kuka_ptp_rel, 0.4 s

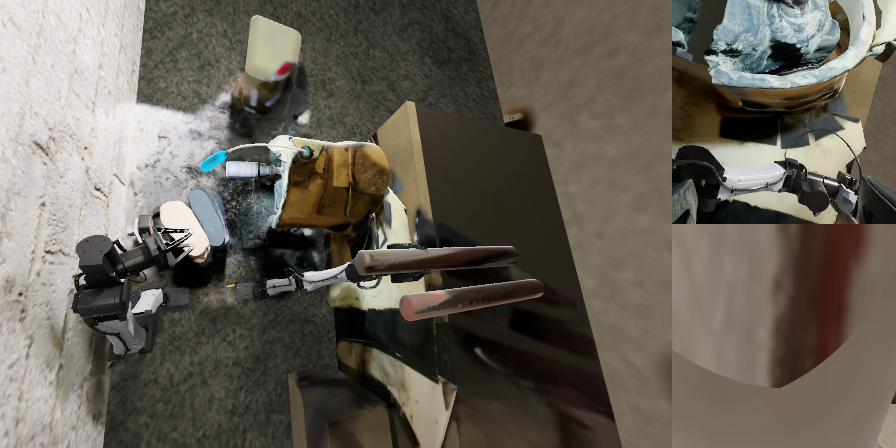R joints -80 114 159 39 1 -10, 47 -478 820, 0 -11 99, -100 0 0, 54. L joints 4 70 128 -84 66 -82, 147 51 548, 43 -88 -18, 32 -3 95, 76. Camera 13 -28 1336, 21 -40 -89, -8 -92 39

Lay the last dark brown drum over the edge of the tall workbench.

R: PTP_REL {A1 -0.01, A2 -0.35, A3 -0.35, A4 0.19, A5 0.02, A6 -0.01}
R: GRIP(19.9)
L: GRIP(76.3)
